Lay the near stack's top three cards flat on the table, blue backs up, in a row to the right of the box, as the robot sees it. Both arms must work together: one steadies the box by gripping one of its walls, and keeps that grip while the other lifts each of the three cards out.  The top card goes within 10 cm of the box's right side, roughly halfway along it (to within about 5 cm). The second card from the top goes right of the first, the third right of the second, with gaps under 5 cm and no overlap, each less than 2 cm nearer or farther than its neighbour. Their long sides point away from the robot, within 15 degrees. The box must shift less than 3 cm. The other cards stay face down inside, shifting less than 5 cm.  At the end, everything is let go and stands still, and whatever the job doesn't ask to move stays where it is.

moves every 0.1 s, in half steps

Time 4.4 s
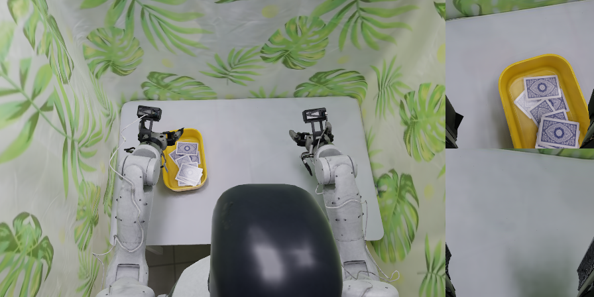C567 R572761382488556582599500515121e592754259 L448757381511555582599500486120e431750256

R479504493499496499500 L499506501497502500500
R457510490494492497500 L497510503497504500500
R436516486491490497491 L494514506497506500490
R430514486493490496491 L492518509496506502490
R430514483493488496494 L490516507496504502494
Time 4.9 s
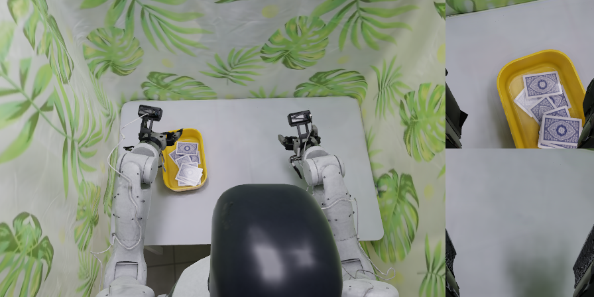C567 R560764379484561578598498522112e589755260 L448760381515558580598500482112e430749258

R430512483491488497493 L492518509494506500490
R429512485490488496494 L490522510494508500491
R430512486493488496500 L487524510493508502494
R430514486493488496493 L490524510493508502489
R430516483490488496494 L490524510493508502490
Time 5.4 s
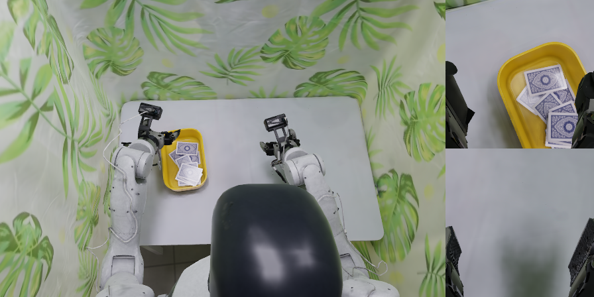C567 R542768375478568570595497532103e584755264 L447766383521563575597499474097e428747261

R430514483490488496500 L490526510493508499494
R432514484493488496493 L492526511493508499489
R429514485493488496494 L490524510493508502490
R430516483491488495500 L490524510493510502494
R429514485491488495493 L493526510493510502489
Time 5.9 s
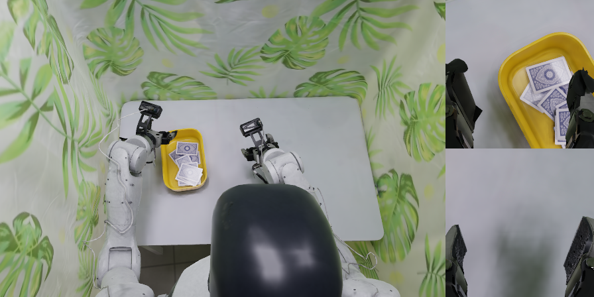C567 R525772370474574562591496542094e577754268 L445773385527567569594497466082e426745266

R429514485491488497494e481490526 L492526511493508502490
R430514483491490497500e481488526 L493524510494508500494
R435514484491488495493 L493524510494510500489
R429514485491488495493 L493526510492510500490
R430514483493488496500 L493524510492508500494
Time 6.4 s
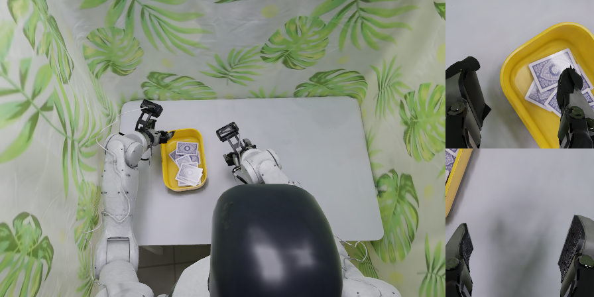C567 R507776366471579553586497551083e570751274 L444779387533571562591494458066e424741271

R430514483493488496494 L492524509493508502489
R430516483491488495494 L492526509493510502490
R432514484491488495500 L492524511494510500494
R433514483491488495493 L492522511494508500490
R430516483491488495494e467476526 L492524509493508502491
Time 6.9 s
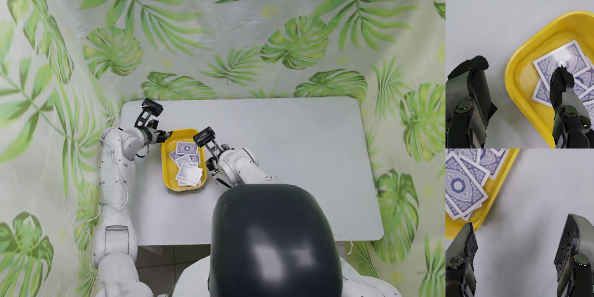C567 R490780362469585544580498560074e560747278 L443785389538575554586492450051e424737277

R430514483493488496500e468474528 L492524509493508502494
R440512487493490496494 L493518507494506500493
R447510488493490496494 L496512507496504499494
R456508491494492497500 L497510506
R466506492497494497500 L500508503499502501500
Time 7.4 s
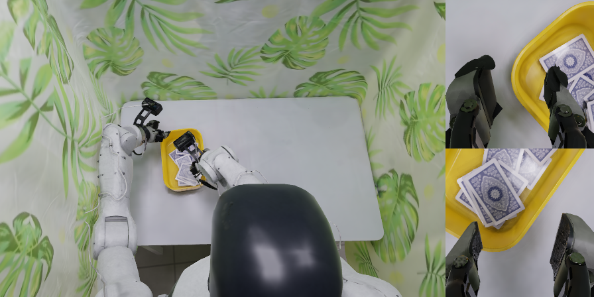C567 R476783359469588536575500566067e552742283 L441789391540577550584490447042e424733283

R472506492497494497500e493480521 L501508501497504500500
R482504496e505482521 L503504503
R492502503
R492504500499498499500 L503502503
R487504496 L501504501499502501500
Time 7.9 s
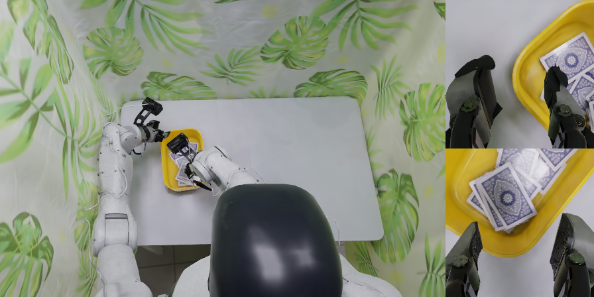C567 R471784357468589533573500568067e550738286 L441790391541578548584490446042e425731284

R486502497499498499500 L501504501
R486504497e500482520 L501504501
R484502496499496499500e503480523 L501504501e490490504
R499502504 Le489490503
L493502499
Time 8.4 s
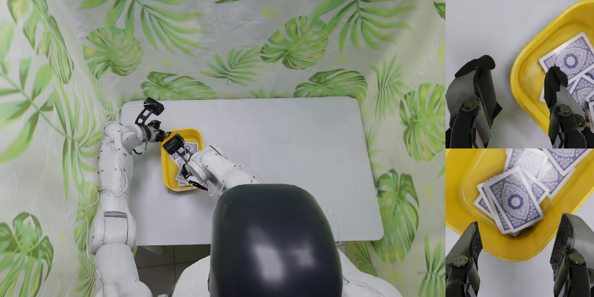C567 R469784357469590532572501570067e549736289 L442791391541578547583489445042e424730285

L494500500
hold
hold
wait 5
R497504500500494500500 L500522500
R497510500500486500500 L500542500
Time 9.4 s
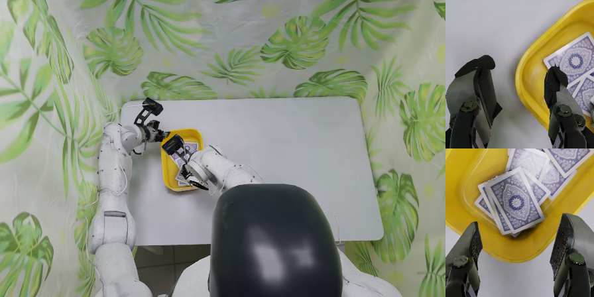C567 R468785357467589530569501573067e549735289 L441793392541578548583490446042e424730285

R497518500500478497500 L504554496
R499524501498472496500 L506552497
R500526503498470496500e505478521 L506538497
R499526504500470497500e503476523 L506526497
R504528507501472496500 L506512500499502499494
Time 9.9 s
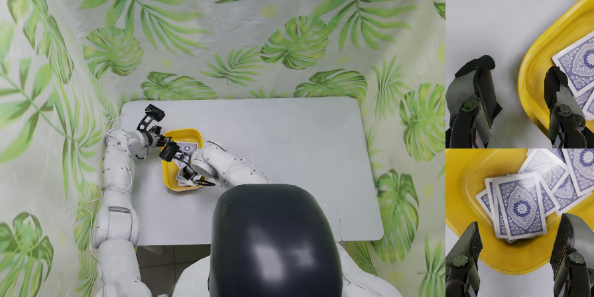C567 R466791356462590520547500588067e549731293 L441803391541578548583490446041e426728288

R506530506501478496500 L504504498499502499494
R501524501500482497500 L504500501500502500487
R500516500499490499500 L506500500500502500489
R501512501500494500500 L504500498500500500487
R501514501501494499500 L506500500500500500487
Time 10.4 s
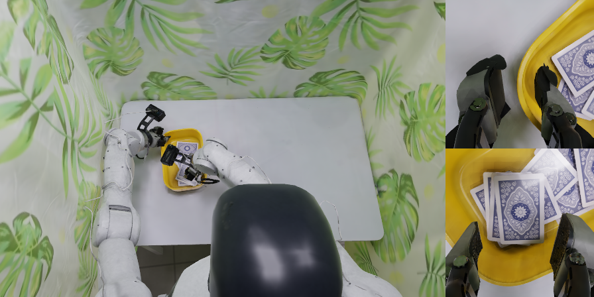C567 R466796357461591515535499594067e548729294 L441803391541578547583490445022e426727289

R501516501500494497500 L503500500500500500489
R501514501499492499500 L501500499500500500494
R501514501500492500500
R504510501 Le492494500
R503504500 L499500501500500500495e492492503
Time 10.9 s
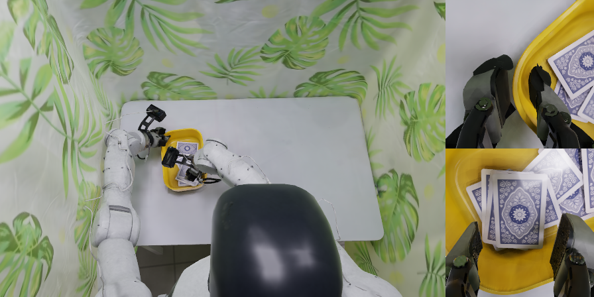C567 R466799357460591513530499595067e546727294 L442803391542578547583489445013e426727288

L494502500499502504495
L499500501500500500493
L503500500501500499494
L501500499500500500495
L499502499500500500495
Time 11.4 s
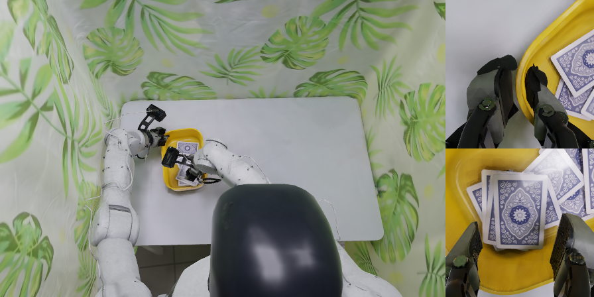C567 R466799357460591513530499595067e546727294 L442803391541578547583490445008e426727289

L499502499500500500495
L497502500500500500504
hold
hold
hold
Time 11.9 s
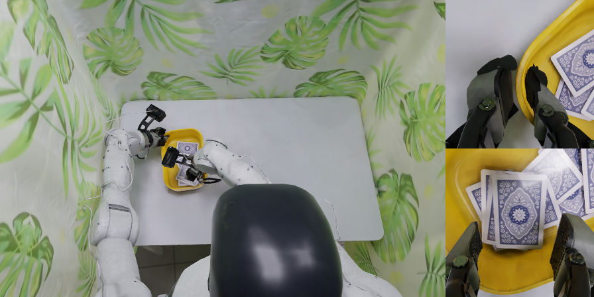C567 R466799357460591513530499595067e546727294 L441803391542578547583489445008e425727289

hold
R500516500
R501532501
R503536500
R503530500
R501518501
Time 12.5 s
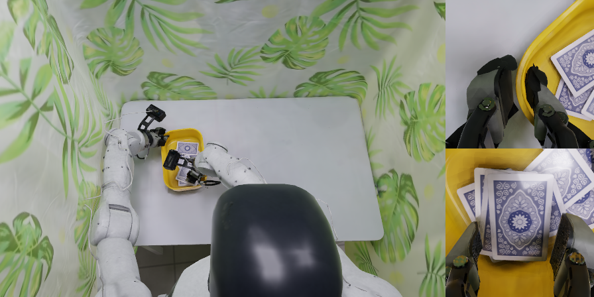C567 R466806357460591513530500595067e543727293 L441803391542578547583489445008e425727289

R501510501
R503504503
R503502503
R503502503
hold
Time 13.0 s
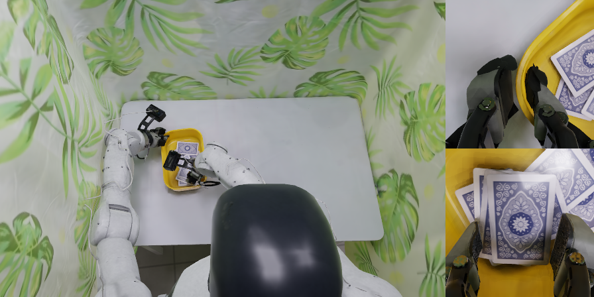C567 R466807357460591513530500595067e542726293 L441803391542578547583489445008e425727289

R503500503501502499495
R503500503501502499495
R501500501500500500495
R500502500500500500495
R500500500500502500495
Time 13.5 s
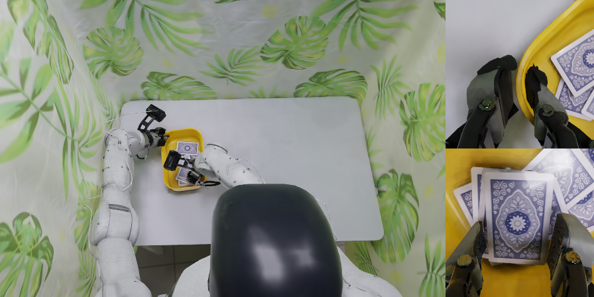C567 R466807357461591513530499595058e542726293 L441803391542578547583489445008e425727289

R500500500500502500495
R500500500500500500495
R499500499500500500495
R499500499500500500495
R499500499500500500495
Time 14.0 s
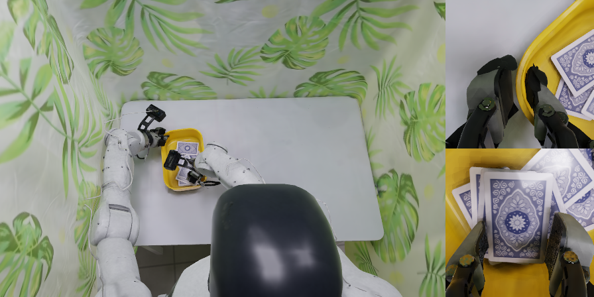C567 R466807357461591514531499595055e542726293 L441803391542578547583489445008e425727289

R499500499500500500509
R500492500
R499484501
R496460504503500508500
R494440506505500515500e561522511
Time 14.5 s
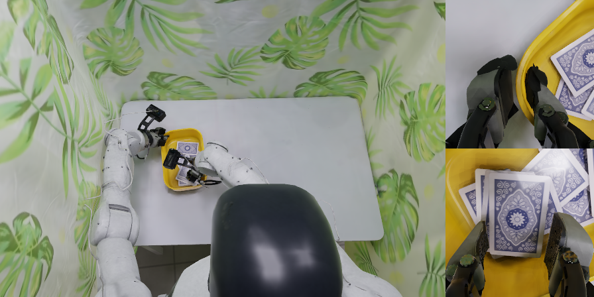C567 R466801357458590515531499595054e546728294 L441803391542578547583489445008e425727289

R497442503503500514500
R501452501504498507500
R497472500
R496490502
hold
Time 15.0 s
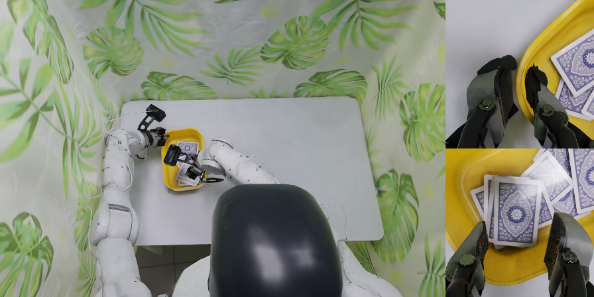C567 R466794357454587516530499595054e553730295 L441803391542578547583489445008e425727289

hold
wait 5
R503516500497504494500
R503534497497506489500
R503538497497506486514
R503532497497506489508
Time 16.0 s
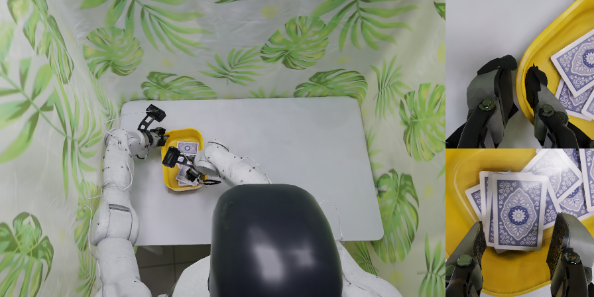C567 R466800357460590515534499594062e548728294 L441803391542578547583489445008e425727289

R503524500497504492500
R503522500498504493500
R501516501
R501514501
R501514501
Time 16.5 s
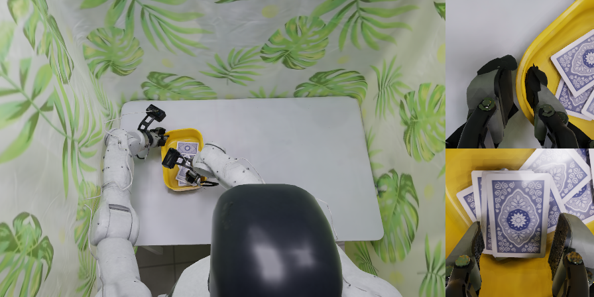C567 R466805357463592515537499593063e543726293 L441803391542578547583489445008e425727289

R503514500
R503510500
R503508500
R504506501
R504504501e493490504
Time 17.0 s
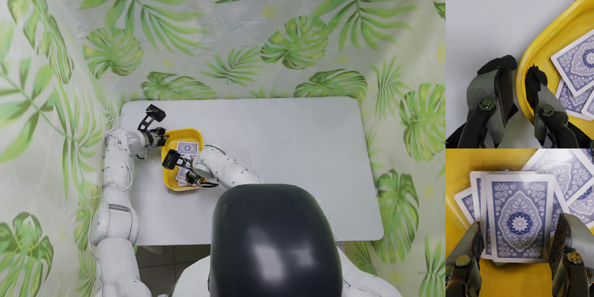C567 R466807356463592515537500593063e542726293 L441803391541578547583489445008e425727289

R504504501e496490504
R506502506
R504502504
R503500503
hold
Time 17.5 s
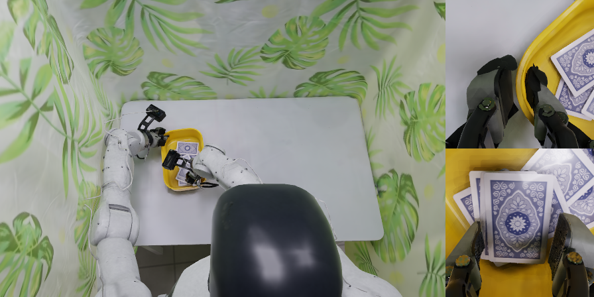C567 R466807357464592515537499593063e541725293 L441803391541578547583489445008e425727289

hold
hold
hold
R503502500499500499495
R501500501499500499495
R501500501500500500495
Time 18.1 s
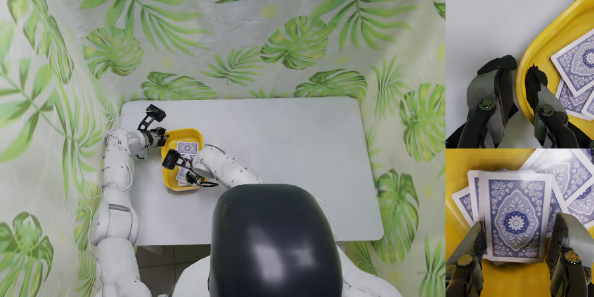C567 R466807357464592515536499593058e541724294 L441803391541578547583489445008e425727289

R500500500500500500495
R500502497500500500495
R500502497500500500495
R500502497500500500495
R499502499500500500495
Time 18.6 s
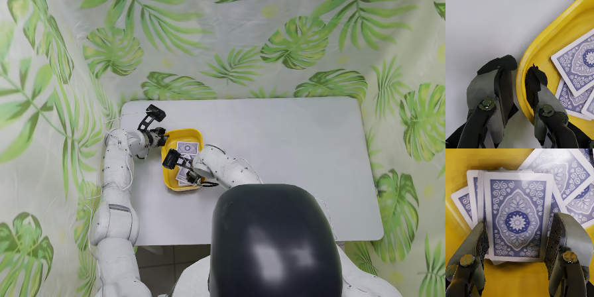C567 R466807357464592516537499593054e541725294 L441803391541578547583489445008e425727289

R499502499500500500509
hold
hold
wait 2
R500500497
hold
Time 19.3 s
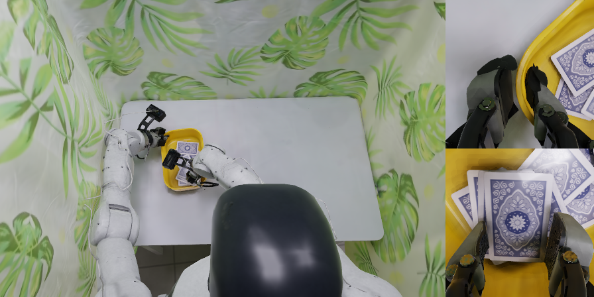C567 R466807357464592516537499593054e541725294 L441803391541578547583489445008e425727289

hold
hold
hold
hold
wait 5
R501494501
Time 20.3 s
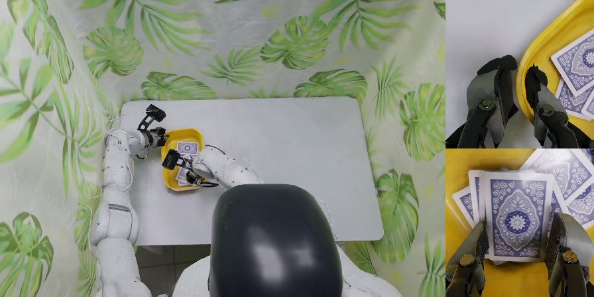C567 R466807357464592515537499593054e542725294 L441803391541578547583489445008e425727289

R501490501
R497482503
R497476506
R497480506
R494488506
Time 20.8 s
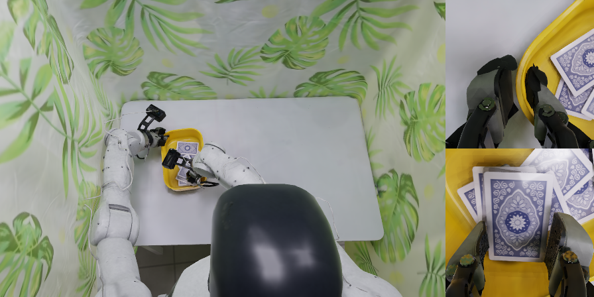C567 R467804356465592515537499593054e544726294 L441803391541578547583489445008e425727289

R494492506
R496492504
R494490506
R497492506
R499494504
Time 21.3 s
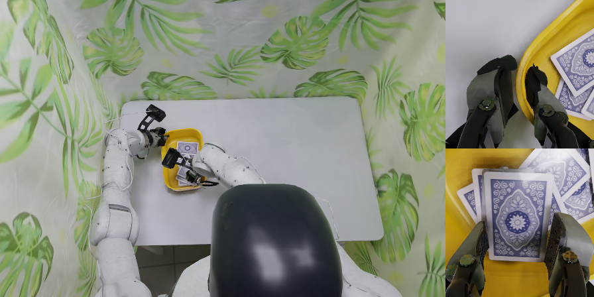C567 R466804357464592515537499593054e544725294 L441803391541578547583489445008e425727289

R497496503
hold
hold
hold
hold
R500478500
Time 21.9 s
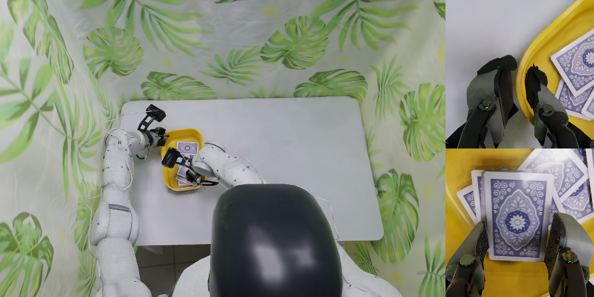C567 R466803357464592515537499593054e544725295 L441803391541578547583489445008e425727289

R499458501
R507446507500508503500
R519446510502516504500
R536468512500526503500
R544490509497532503500
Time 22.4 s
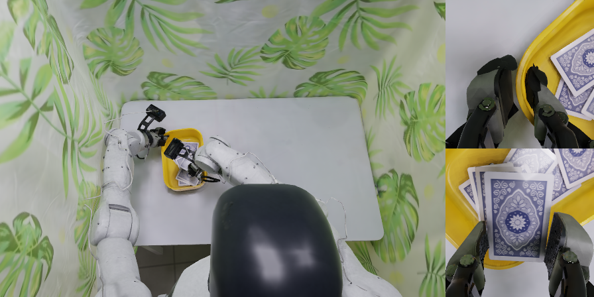C567 R471791360465591521550499587054e553728296 L441803391541578547583489445008e425727289

R548500507496534502500
R550502509497536500500
R550502509497536500500
R553502509497534500500
R554502510497534500500
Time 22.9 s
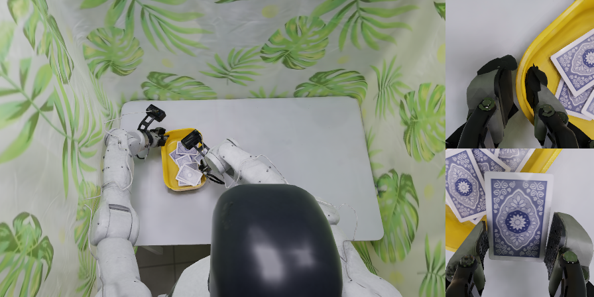C567 R485791363473592529576501565054e562733295 L441803391541578547583489445008e425727289

R555504512497534500500
R554510510497534500500
R551514510497536500500
R541530506496536502500e517508494
R535542503496534502500e508510491
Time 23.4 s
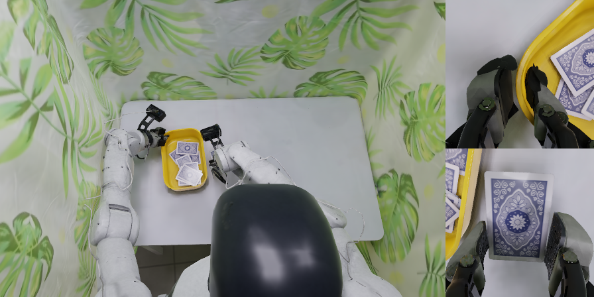C567 R497794366483592534593504537054e566736293 L441803391541578547583489445008e425727289

R527554501499526499500
R511554497499520499500
R501546493497514500500
R500536494497510500500
R501530496497510500500
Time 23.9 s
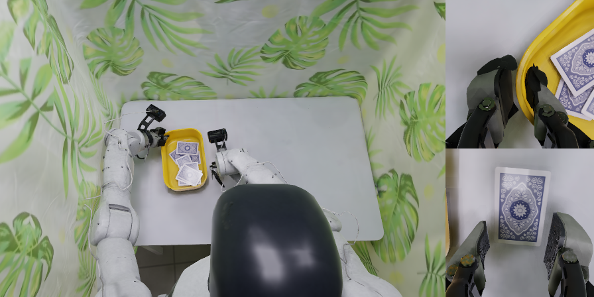C567 R500804366488592536597503523053e563738290 L441803391541578547583489445008e425727289

R500524494497508500500
R500520494
R501520496499504499500
R501518496
R501518496
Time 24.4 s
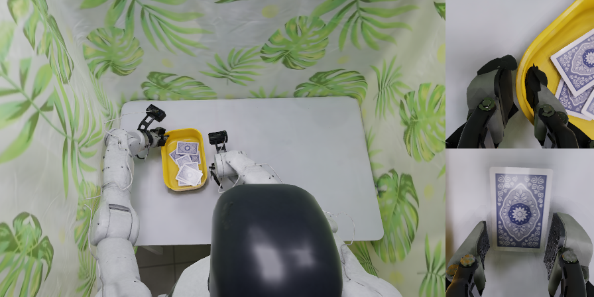C567 R500808366490593536598503520053e561739289 L441803391541578547583489445008e425727289

R500518497
R501514496
R500508494499502501514
R500504497499502501510
R500504497500500500505
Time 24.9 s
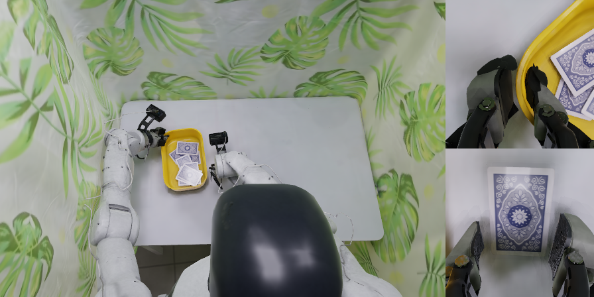C567 R500810366490593536598504519064e560739289 L441803391541578547583489445008e425727289

R501504499
R501504496
R500502497
R501502499
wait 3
R500480500500496500500
R500460500500492500500
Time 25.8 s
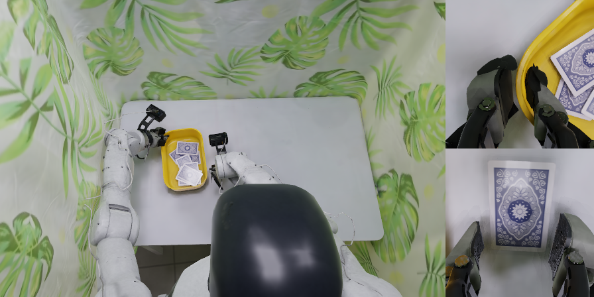C567 R500809365489593535598504521064e562739289 L441803391541578547583489445008e425727289

R496428504501480499500
R490406504501470499500
R472420501506466500500
R456446494506464500500
R444476483501462499500
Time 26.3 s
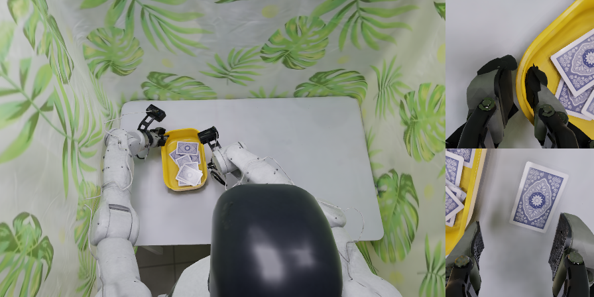C567 R493793363481593532588502548064e565735294 L441803391541578547583489445008e425727289

R436484483501464499500
R432494482501464499500
R432496482501462499500
R433498480501464499500
R435500482501468499500
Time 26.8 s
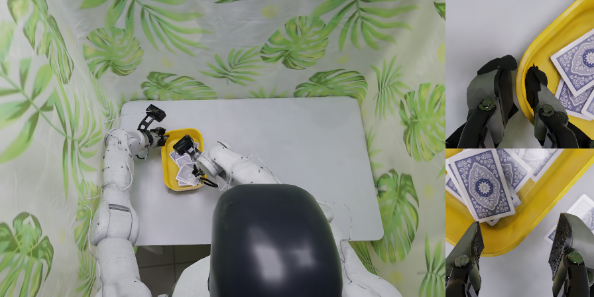C567 R476793358472593524567500574064e556730296 L441803391541578547583489445008e425727289

R456500488500480500500
R469506492500482500500
R470512494501480499500
R470512491501482499500
R474508492500486500500
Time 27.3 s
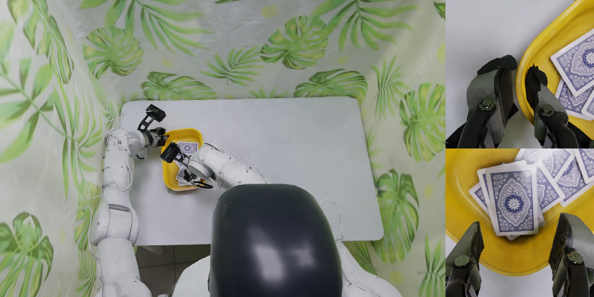C567 R468795355469593520554500584064e549727295 L441803391541578547583489445008e425727289

R486504497500492500500
R493506502500494500500
R496510502
R499512501500496500500e500492506
R497512500500494500500e500492506
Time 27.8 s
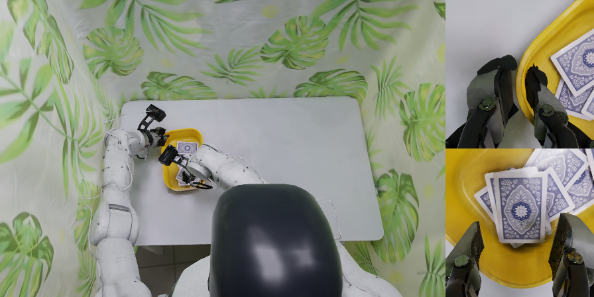C567 R465798354468593517550501587064e546726295 L441803391541578547583489445008e425727289

R502510504504494498500
R500510503
R499506499
hold
hold
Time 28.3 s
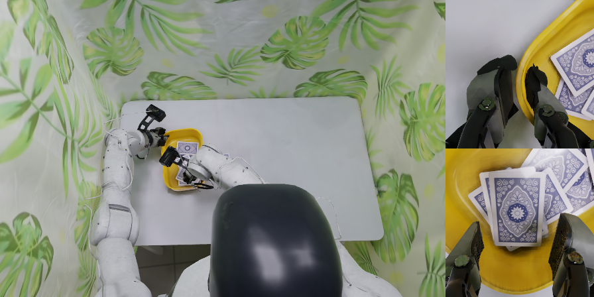C567 R466800355468593518548499588064e545726295 L441803391541578547583489445008e425727289

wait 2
R497514500
R497532500499500499500
R501536499
R501530499
R500520500
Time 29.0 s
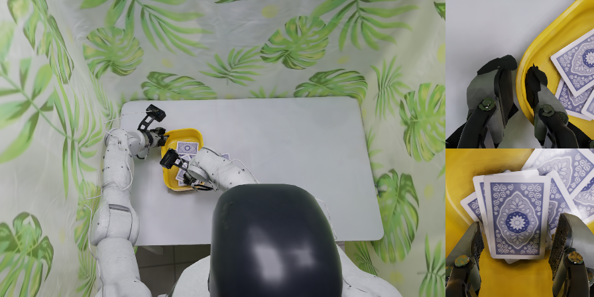C567 R465806355468593518547499588064e541725293 L441803391541578547583489445008e425727289

R501512499
R500506500
hold
hold
hold
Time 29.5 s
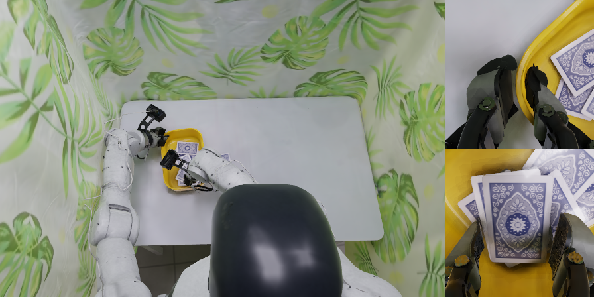C567 R465808355469593518548499588064e540724293 L441803391541578547583489445008e425727289

R500500500501500499495
R500500500501500499495
R499500499500500500495
R499500499500500500495
R500500500500500500495
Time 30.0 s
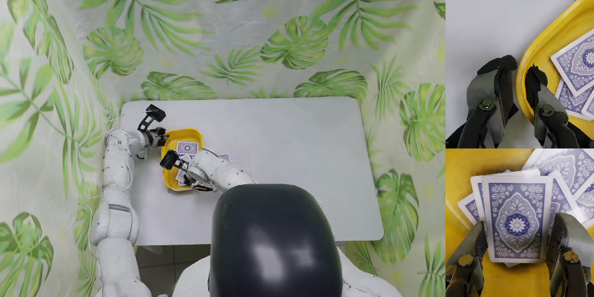C567 R465808355469593518547499588056e540724293 L441803391541578547583489445008e425727289

R500500500500500500495
R500500500500500500495
R500500500500500500495
R500500500500500500495
R500498500500500500508
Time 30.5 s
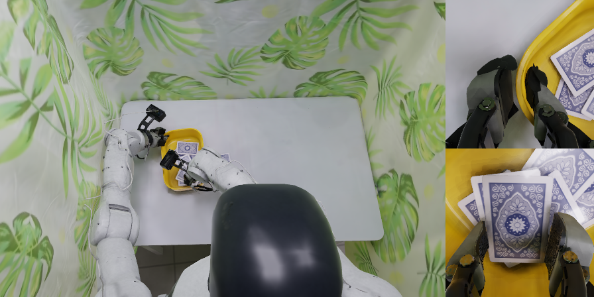C567 R465807355469593518547499588055e540724293 L441803391541578547583489445008e425727289

hold
hold
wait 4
R500490500
R500482500
R497460503502500504500
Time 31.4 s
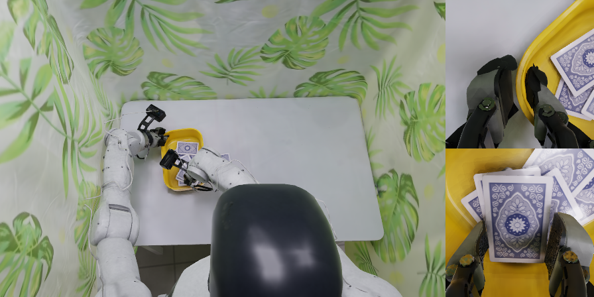C567 R466805355469593518548499588055e542725294 L441803391541578547583489445008e425727289

R494440506503500506500
R494438506503498506500
R496446504
R499470504
R499488504
